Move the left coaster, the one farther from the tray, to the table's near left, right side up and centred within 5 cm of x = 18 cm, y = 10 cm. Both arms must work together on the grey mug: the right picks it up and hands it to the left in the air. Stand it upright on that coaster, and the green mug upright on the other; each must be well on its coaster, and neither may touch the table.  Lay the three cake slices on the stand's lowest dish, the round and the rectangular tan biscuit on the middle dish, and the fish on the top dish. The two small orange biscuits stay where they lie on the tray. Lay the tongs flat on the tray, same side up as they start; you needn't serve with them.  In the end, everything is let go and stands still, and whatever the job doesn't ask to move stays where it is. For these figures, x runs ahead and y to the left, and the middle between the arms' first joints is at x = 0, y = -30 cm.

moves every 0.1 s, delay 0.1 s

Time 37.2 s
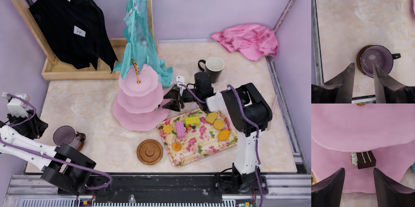C560 R503722380403522509510502600047 L392689342515560579599491488029

R545496467496491493505
R539500463495490492506
R535498463496489493500
R534492467498490494505
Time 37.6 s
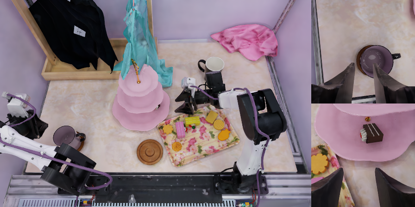C560 R516722374405531505507505600053 L392689342515560579599491488029

R533485470500490495500
R534482469500490496505
R535482469500489495500
R540484466500488494506
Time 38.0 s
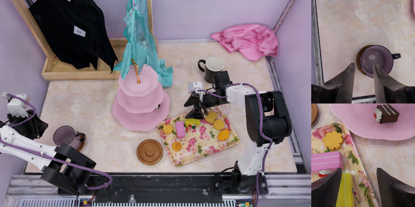C560 R526722368408539498500506600058 L392689342515560579599491488029

R544486463499488492505
R540488476502492493506
R533491488503495495500
R519491495503497498500
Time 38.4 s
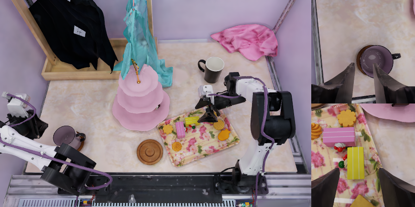C560 R538721363412547493493503600064 L392689342515560579599491488029

R510490497502498499500
R504491495
R502491495
R501490495
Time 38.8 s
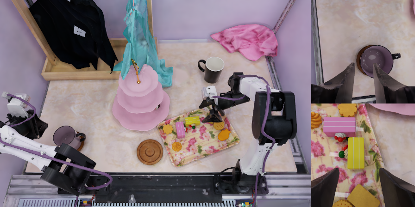C560 R542721363414550493491499600065 L392689342515560579599491488029

R501490495498500502500
R501490496
R501491497
R500493498
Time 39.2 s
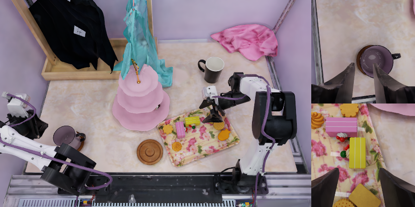C560 R542720363414550492490500600065 L392689342515560579599491488029

R499495498
R499496499
R499496500
R499497501
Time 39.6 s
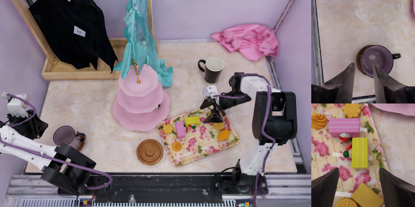C560 R542720362413549491491502600065 L392689342515560579599491488029

R498497502
R498498501
R499499501
hold
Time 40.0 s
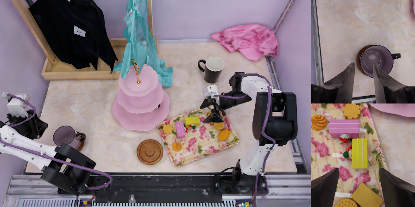C560 R542719362413549492491501600065 L392689342515560579599491488029

hold
hold
hold
R495514507503500500500
R491527513507500500500
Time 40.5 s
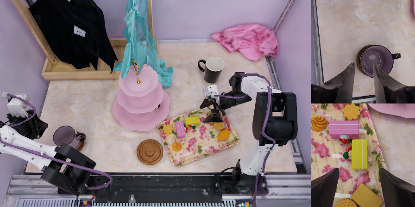C560 R542719362413548492491501600065 L392689342515560579599491488029

R488534509505500500495
R487540500500500500495
R487536493495499500495
R489531491494499500500
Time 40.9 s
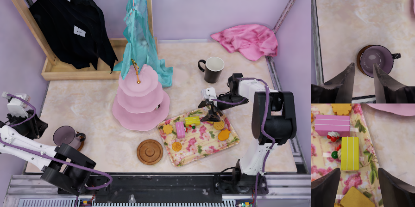C560 R540725365413549496492493599061 L392689342515560579599491488029

R491526489493500500500
R492525487493499500500
R493522487493499500500
R494518489493499500500
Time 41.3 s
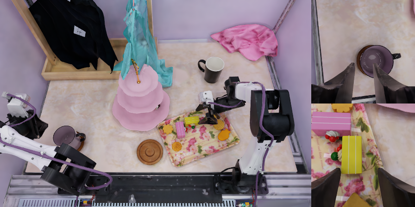C560 R539729364413548495491495599060 L392689342515560579599491488029

R495514490494500499500
R496512489494500499500
R496512489494499499460
R496512489494499500460
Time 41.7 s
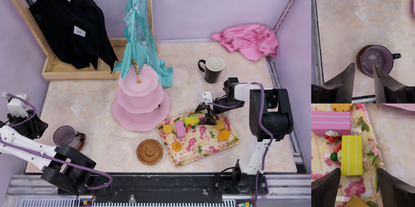C560 R538730364413548495492496600054 L392689342515560579599491488029

R497510491495499500460
R499509493496500499471
R500507494497500499472
R501507495497500498472
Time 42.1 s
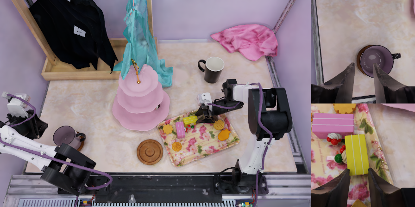C560 R537731363412546493491498600029 L391689342515560579599491488029

R502507495498499497490
R502506495498499497490
R503506495498499497490
R503506496498499497490
R503506496498499497490
R503506496498499497490
R503506496498499496490
R503506496498499496490
R503491490495499496490
R504476484491499496490
R500461489492503496490
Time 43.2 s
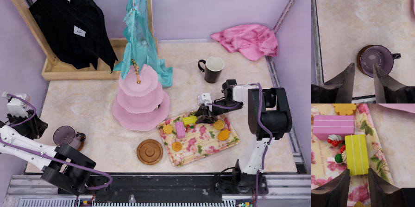C560 R536731362411545492491500600029 L391689342515560579599491488029

R496448499497507497490
R487446517507514499490
R480451528514519501490
R477465525513522502490
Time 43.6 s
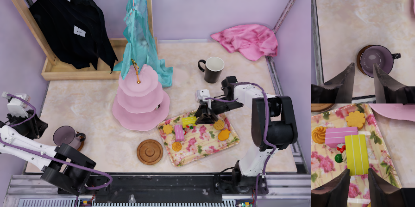C560 R534721358412547494497506600029 L391689342515560579599491488029

R477474519510524502490
R478475519508528503490
R479471520509531504490
R480470522510539505490
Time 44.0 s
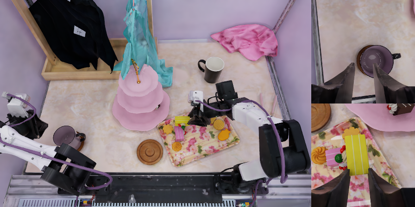C560 R526718356413549511515504599029 L391689342515560579599491488029

R482469523511545506490
R486474521510548506490
R491477520510549506490
R494476521511547506490
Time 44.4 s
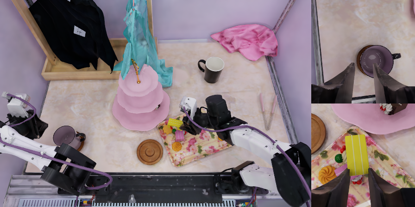C560 R519719351422551536543503590029 L391689342515560579599491488029

R495476520511546506490
R486471525513541508490
R478468529514538511490
R474476531511523510490
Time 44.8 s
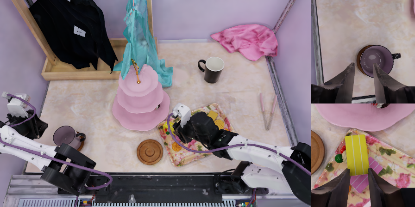C560 R514721347438553557567499574029 L391689342515560579599491488029

R470479532508510509490
R474469531509504511490
R481469526508503510490
R488467521509503510490
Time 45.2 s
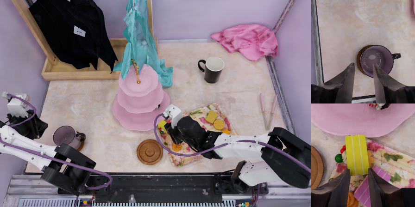C560 R509726349444555563573497568029 L391689342515560579599491488029

R487463521510503511490
R487463521510503511490
R487463521510503511490
R488465520509503510490
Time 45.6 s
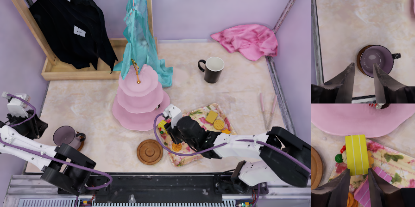C560 R508725350444554563574497568029 L391689342515560579599491488029

R490470515508502508490
R494479509506501506490
R498490504503501503490
R501499502
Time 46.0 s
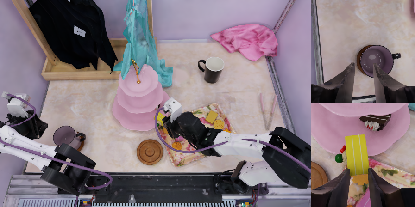C560 R505717354440544567575500566029 L391689342515560579599491488029

R503504500
R503505500
R503505500
R503505499
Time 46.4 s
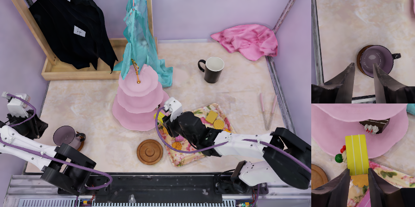C560 R504716355440543568575500566029 L391689342515560579599491488029

R502505499
R502505499
R502505499
R502505499
R502505498
R501504498
R501504498
R501504498
R501504498
R501504498
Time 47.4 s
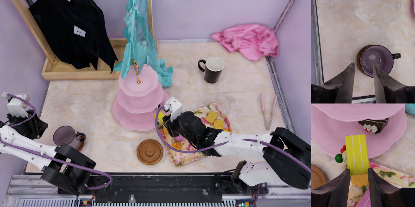C560 R505716355441543568575499566029 L391689342515560579599491488029

R501503499
R501502499
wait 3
R492500508501499501490
R484500517502499503490
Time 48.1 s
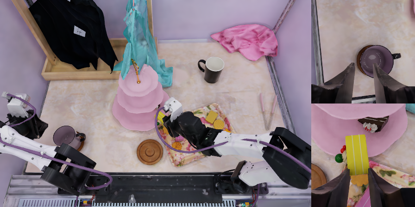C560 R505717355441544568575499566029 L391689342515560579599491488029

R477501524502499503490
R471493530503499505490
R467484531505499508490
R468482529506499509490
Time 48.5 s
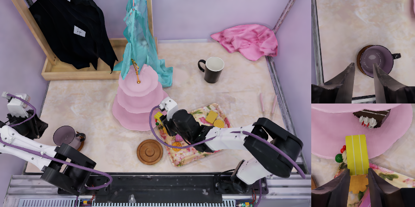C560 R503724360445549567577497564029 L391689342515560579599491488029

R476492521504499507490
R483500514503498505490
R487496510503498505490
R490494506502498504490
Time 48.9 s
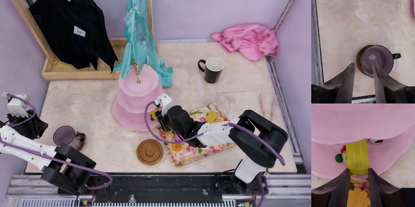C560 R498726365444547569577498564029 L391689342515560579599491488029

R492493504502498503490
R493493503502498503490
R493492503502498503517
R493493503501498503517
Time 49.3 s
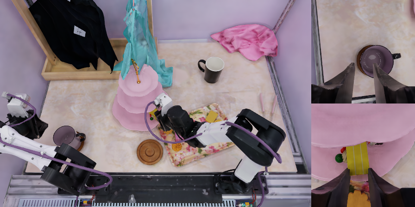C560 R498726365444546569577498564029 L391689342515560579599491488029

R494493503501499503516
R494493503
R495492504
R496492503
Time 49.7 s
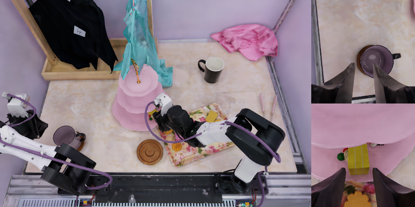C560 R497726365443546568576499565044 L391689342515560579599491488029

R497495502
R506495494499500498500
R514493487497501496500
R524488477498503496500
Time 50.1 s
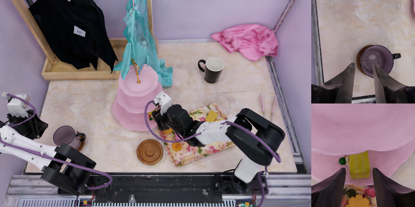C560 R496724366442544568576499565044 L391689342515560579599491488029

R533485469499504497500
R549493466501521497508
R563505466500537496508
R567514464500545495513
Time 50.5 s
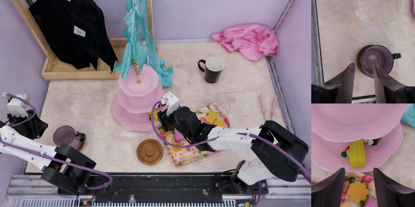C560 R503714360445539573580499560049 L391689342515560579599491488029

R571517466501548494508
R570516468502545493511
R569516469503541492506
R548511475501530495507
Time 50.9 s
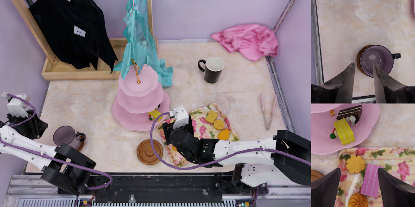C560 R513716348472540587595500531062 L391689342515560579599491488029

R524501481501519500500
R514498490502512501500
R515501495502508498500
R519504499503507495500
